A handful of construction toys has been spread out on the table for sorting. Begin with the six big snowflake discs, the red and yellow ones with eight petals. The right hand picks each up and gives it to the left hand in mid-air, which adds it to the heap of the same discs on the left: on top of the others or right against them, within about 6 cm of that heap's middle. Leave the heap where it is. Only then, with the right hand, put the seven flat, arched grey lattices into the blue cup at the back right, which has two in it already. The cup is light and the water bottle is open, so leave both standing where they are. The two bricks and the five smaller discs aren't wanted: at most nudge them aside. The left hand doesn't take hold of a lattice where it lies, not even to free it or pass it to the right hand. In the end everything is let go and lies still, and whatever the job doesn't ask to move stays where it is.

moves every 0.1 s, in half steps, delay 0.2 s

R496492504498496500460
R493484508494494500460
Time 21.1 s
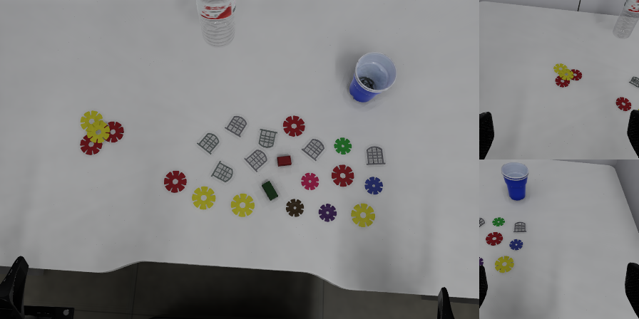C575 R577657251512553584599489493100 L420657261509554584599490496100

R482460525486484499470
R472442540480476497489
R454430565474466494500
R441426582472460494500
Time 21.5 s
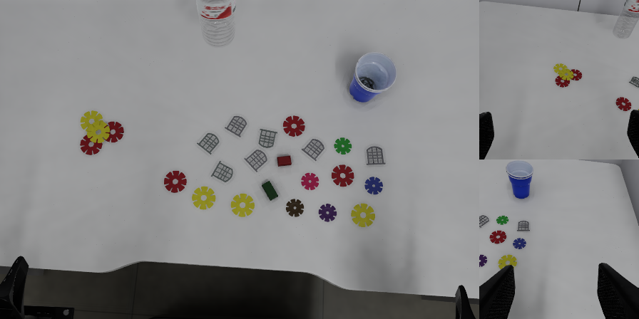C575 R576653253508557582599488498057 L420657261509554584599490496100

R424436601469458492500
R413444612471456492500
R399466617471460490500
R395482617471464488500
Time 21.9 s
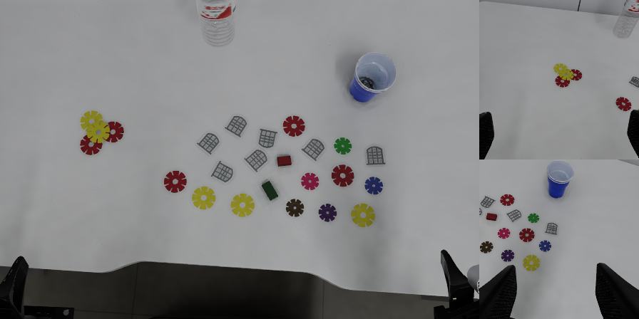C575 R565642266492570570596487524056 L420657261509554584599490496100

R379504610473462490500
R370518604475462490500
R365536591477464489500
R361546583479466489500
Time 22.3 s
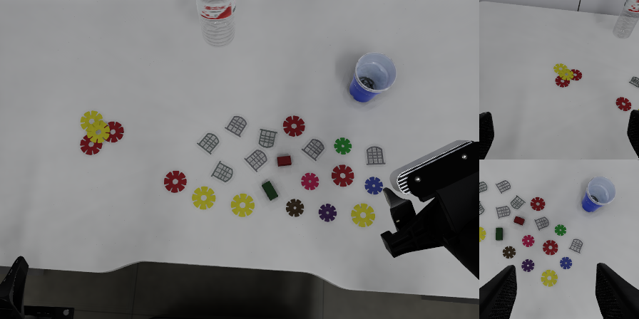C575 R547640285484582554588486546056 L420657261509554584599490496100

R358564571479466487500
R360568561481468489500
R361580547481470489500
R364588537483470489500
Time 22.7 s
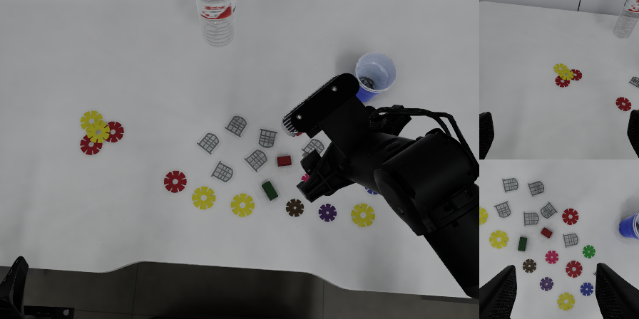C575 R524650299482591538575488565056 L420657261509554584599490496100

R367598522483470489500
R371604512483472489500
R376610500485472489500
R381614492485474489500
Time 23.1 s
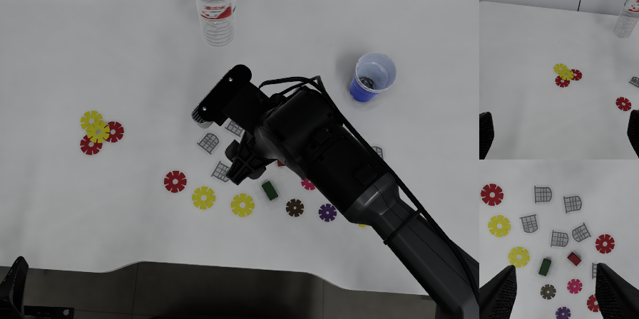C575 R502666305484596524563491577056 L420657261509554584599490496100

R391622481485474489500
R396626475485476489500
R418622473487480489500
R436616474487484489500
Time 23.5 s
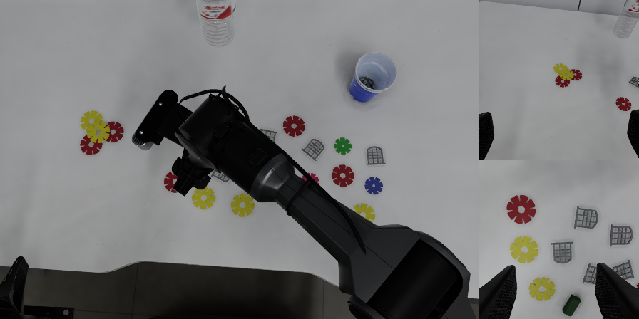C575 R483687303489599513550494587056 L420657261509554584599490496100

R463586484492490493500
R482560493494494494500
R490528499
R492508503
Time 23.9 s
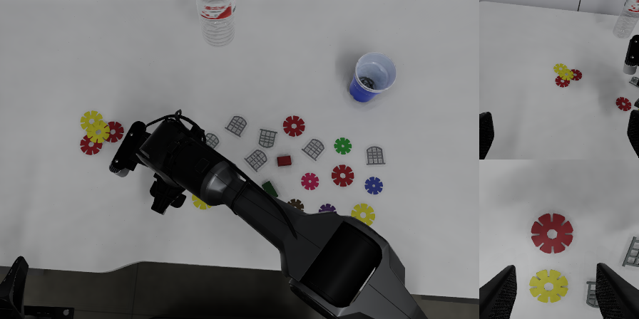C575 R474706299496600505542497591056 L420657261509554584599490496100

R494500502
R494498500
R496500500
R496500500
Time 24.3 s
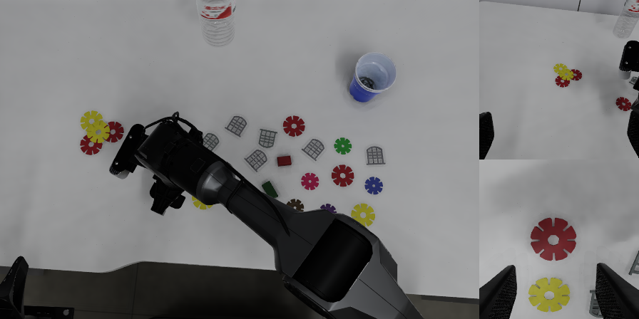C575 R474708299497600504541498591056 L420657261509554584599490496100

hold
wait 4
R492508503
R486518505
R482536505498500498500
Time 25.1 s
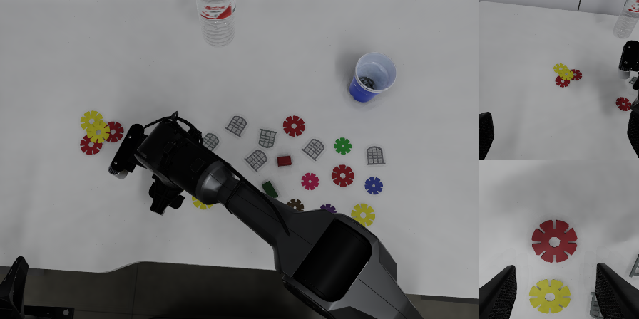C575 R473708299496600504541498591056 L420657261509554584599490496100

R482552505496500496500
R488546503496500494500
R498536498496500492500
R502520496496500494500
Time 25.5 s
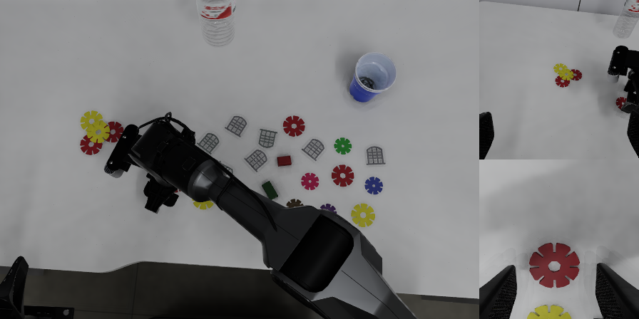C575 R470715300496600504541498591056 L420657261509554584599490496100

R504514496
R506514496498500496493
R506512496498500496493
R508514496498500496478 L508500501496502494460
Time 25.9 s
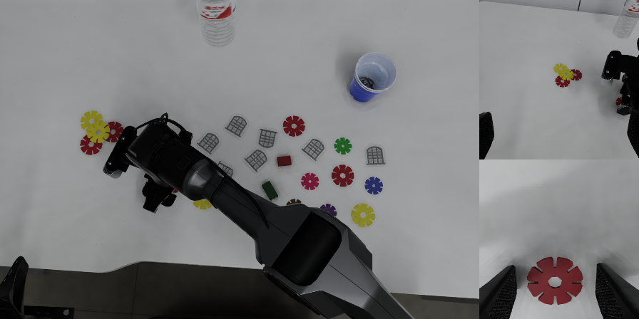C575 R469717300497600502541499591054 L420657261509554584599490496100

R510514497498502496481 L518500505491504489460
R510514499498502496491 L541500509480506475472
R510514499498500496494 L565496516470510462491
R510500497500500498494 L587488521459510447500
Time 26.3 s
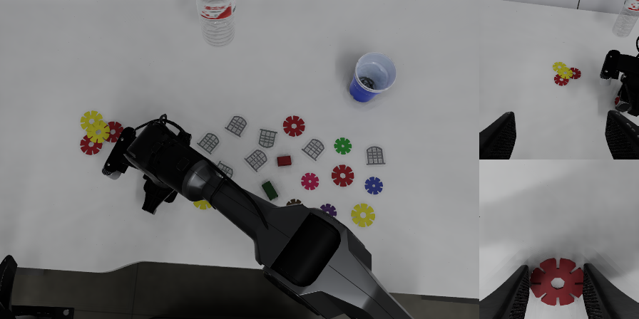C575 R469717300497600502540499591037 L421657261510556582599487496063

R508486497502500500494 L602484524450510437500
R508448496503502508504 L606480525446506431500
R506412498505502514500 L608478527442502432500
R515378485490510531500 L606474531440498434500
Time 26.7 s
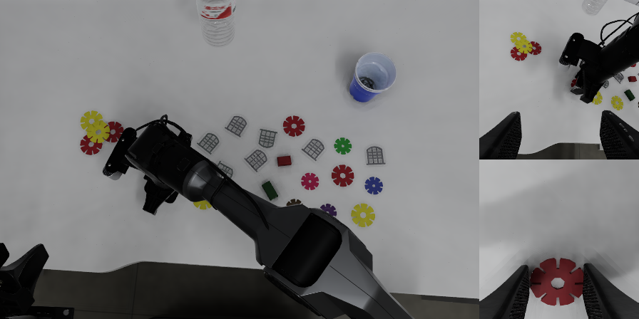C575 R470717299498600502540499591037 L434657264532568566592460497058

R524358474477516548500 L603472538438496436500
R534370468462526559500 L599470546438490436500
R534390468454532565500 L595468552438488438500
R529396476456538569500 L592470558434484440500
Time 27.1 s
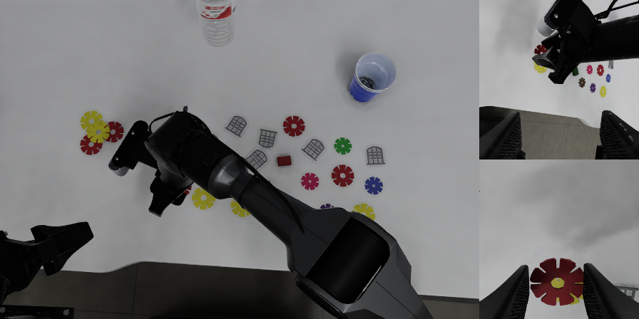C575 R474701295483598493545514588037 L451654269557572540572433519058

R523394485460542571500 L586474565432482444500
R522386505471548572500 L585480571432480446500
R525380518478552572500 L583484575433478448500
R536380538486558569500 L579494581431474450500
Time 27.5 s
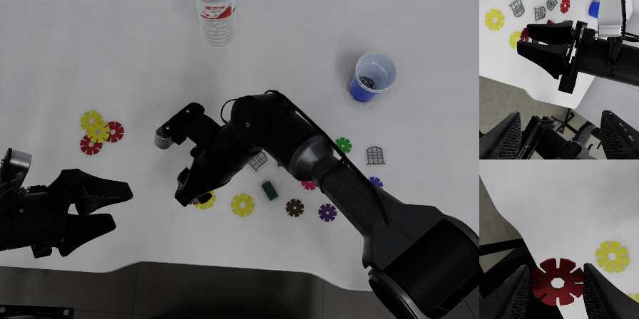C575 R480687291447582476551553568037 L464651278575563520546428552058

R547380549492562567500 L576500589429472452500
R554394555498562556500 L576510585437474458500
R558406554501558548500 L575516579446476465500
R547430541504544536500 L563514552466484476500
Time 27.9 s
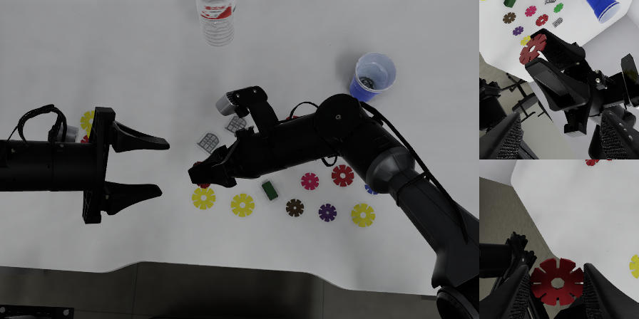C575 R487671296417555493547577543037 L477653292587548510519448583058

R536446530506530524500 L550508531483490487500
R519462517505516514500 L531500514496496492500
R511472509504508508500 L519496509
R504478504506504506500 L510494507
